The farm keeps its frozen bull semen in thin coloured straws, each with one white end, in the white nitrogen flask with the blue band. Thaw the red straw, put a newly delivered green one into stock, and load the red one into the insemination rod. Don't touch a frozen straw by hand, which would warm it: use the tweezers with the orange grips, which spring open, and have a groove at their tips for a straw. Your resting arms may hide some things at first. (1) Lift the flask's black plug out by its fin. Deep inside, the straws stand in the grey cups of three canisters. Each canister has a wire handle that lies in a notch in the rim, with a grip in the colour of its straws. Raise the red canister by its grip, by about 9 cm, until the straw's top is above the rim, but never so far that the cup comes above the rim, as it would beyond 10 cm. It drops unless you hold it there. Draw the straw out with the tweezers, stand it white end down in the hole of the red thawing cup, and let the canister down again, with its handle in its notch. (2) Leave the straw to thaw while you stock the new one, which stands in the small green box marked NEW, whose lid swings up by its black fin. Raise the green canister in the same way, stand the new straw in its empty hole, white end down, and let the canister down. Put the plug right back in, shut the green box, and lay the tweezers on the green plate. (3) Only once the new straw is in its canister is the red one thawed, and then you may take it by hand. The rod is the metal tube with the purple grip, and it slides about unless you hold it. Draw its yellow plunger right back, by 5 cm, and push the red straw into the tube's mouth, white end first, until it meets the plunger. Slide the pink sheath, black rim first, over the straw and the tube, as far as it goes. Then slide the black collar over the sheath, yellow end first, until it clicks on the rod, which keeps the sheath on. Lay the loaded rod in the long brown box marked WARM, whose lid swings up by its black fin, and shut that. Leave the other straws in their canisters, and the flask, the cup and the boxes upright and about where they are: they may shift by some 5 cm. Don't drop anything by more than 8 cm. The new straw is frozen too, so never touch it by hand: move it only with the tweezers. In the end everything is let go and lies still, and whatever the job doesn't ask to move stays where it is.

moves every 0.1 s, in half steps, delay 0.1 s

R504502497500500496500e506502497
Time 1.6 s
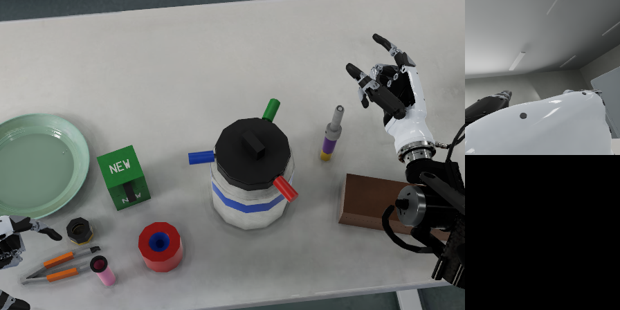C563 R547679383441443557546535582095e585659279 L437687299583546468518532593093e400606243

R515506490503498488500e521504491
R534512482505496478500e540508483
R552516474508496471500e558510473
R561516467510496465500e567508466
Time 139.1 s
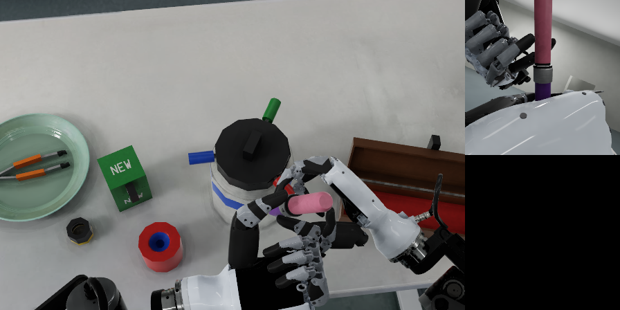C563 R512660313407474473484462591017e612661259 L517644306537441572592533480047e419656243

L493502491
L493502491e488486502
L493500489e486484502
L491496491
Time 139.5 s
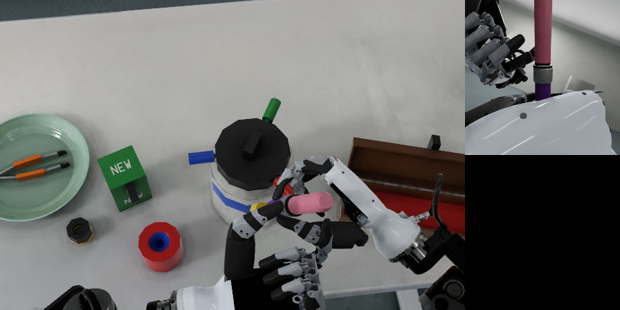C563 R512660313407474473484462591017e612661259 L516644303537441572592533479047e417655241

L493498491
L495500491
L495502491
L495502491
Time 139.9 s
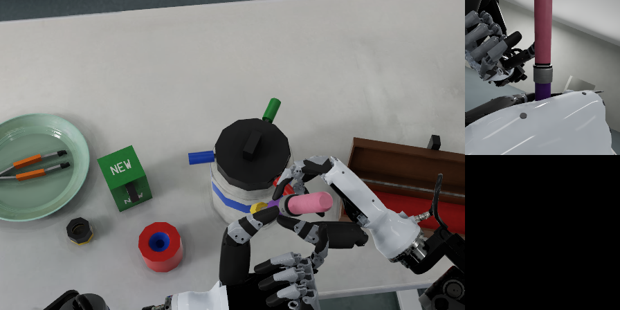C563 R512660313407474473484462591016e612661259 L515644302537441572592533480047e415653241

L495502491
L495500491e490488503
L495500491e489486505
L495496495
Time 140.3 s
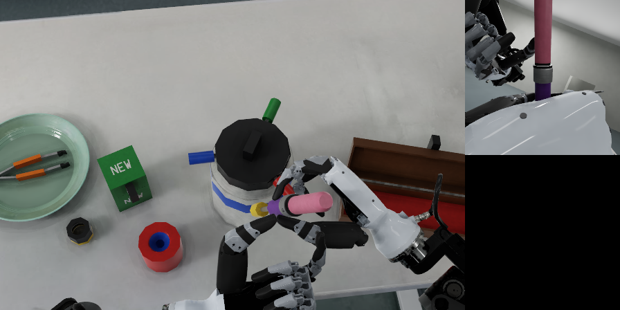C563 R512660313407474473484462591016e612661259 L514644300537441572592533479047e414652240

L495498495
L495500493
L495502491
L497502492
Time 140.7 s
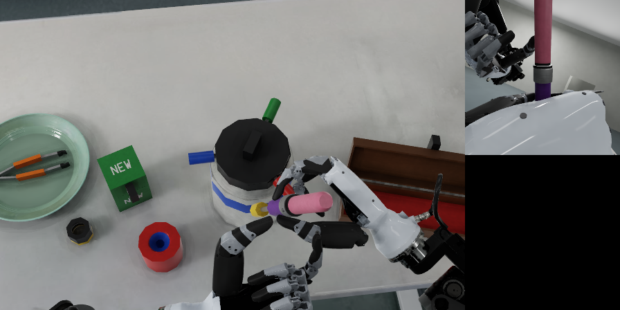C563 R512660313407474473484462591016e612661259 L513644299537441572592533480047e413651240

L497500494
L497500496e493490505
Le495492505
hold
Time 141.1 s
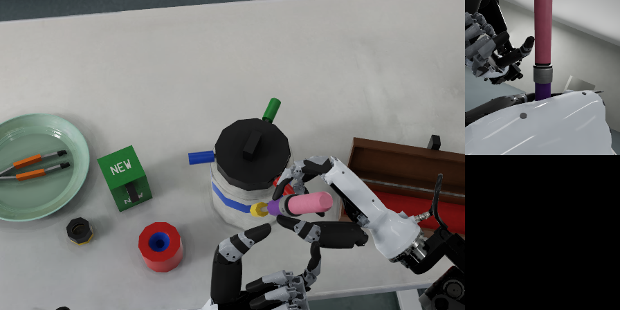C563 R512660313407474473484462591016e612661259 L513644297537442572592533479047e412650239

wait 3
Le500500500
L500502498504500502500e500500500
L500506496507500507500e498498500
L500510496511500511500e498498498
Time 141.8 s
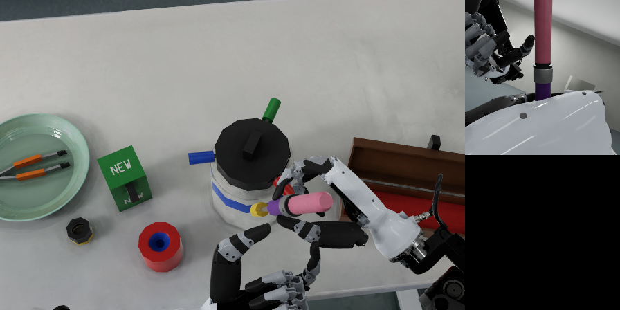C563 R512660313407474473484462591016e612661259 L513644297538441571592534480047e412650240

L501514494514500514500e496498498
L501520492516502518500e497496496
L499526492520502521500e495496495
L497532494521500523500e495496493
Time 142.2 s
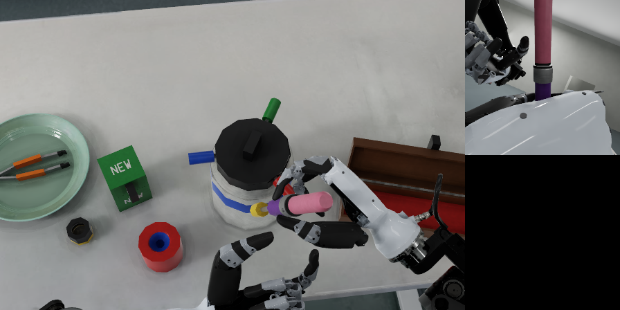C563 R512660313407474473484462591016e612661259 L513647295545437563587547484047e411649239

L495536493523500525500e493494493
L493540495527500530500e493494493
L490546497528500534500e491494491
L486550498528500536500e491492491
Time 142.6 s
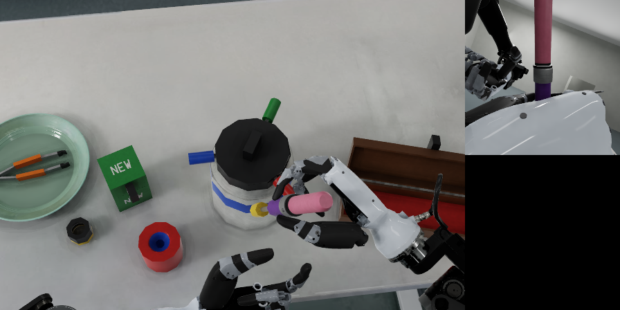C563 R512660313407474473484462591016e612661259 L513654294558436550576565494047e410648238

L482556500530500536500e491492491
L477560505532500538500e491492491
L471562508533500540500e491492491
L466564512533500542500e491490491
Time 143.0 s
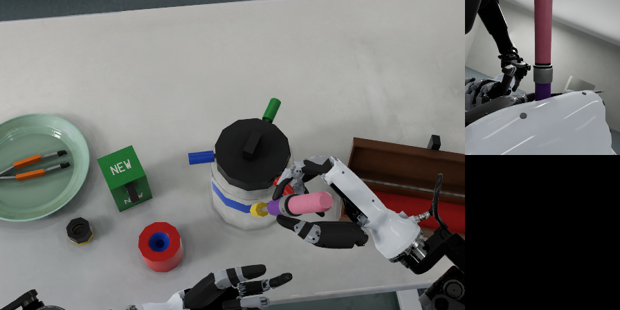C563 R512660313407474473484462591016e612661259 L509665293575444535556582512047e408647236

L460566515533500544500e491490491
L453564520535500545500e491490491
L447564524534500547500e491490489
L440564527534500547500e491490489
